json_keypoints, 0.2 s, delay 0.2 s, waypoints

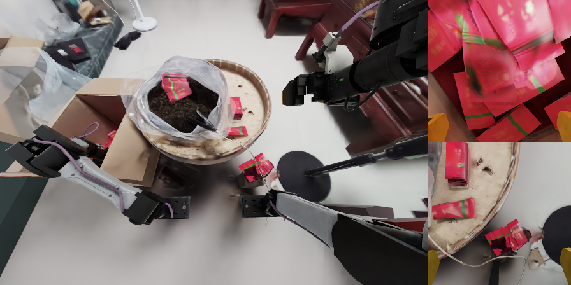R 279 -248 728, 45 2 -89, 3 -100 -1, 94. L 260 616 247, 10 17 -98, 84 -54 0, 84. Camera 33 12 990, 41 -2 -91, -2 -100 1
{"right": {"points": [224.4, -250.3, 834.8, 277.4, -190.5, 728.6, 280.5, -304.9, 727.4]}, "left": {"points": [248.5, 595.9, 364.3, 304.5, 588.0, 246.4, 216.4, 643.8, 246.9]}}

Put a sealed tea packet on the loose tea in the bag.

{"right": {"points": [224.4, -250.3, 834.9, 277.4, -190.5, 728.6, 280.6, -304.8, 727.4]}, "left": {"points": [243.2, 600.5, 345.8, 299.6, 592.4, 227.8, 210.1, 647.2, 228.0]}}
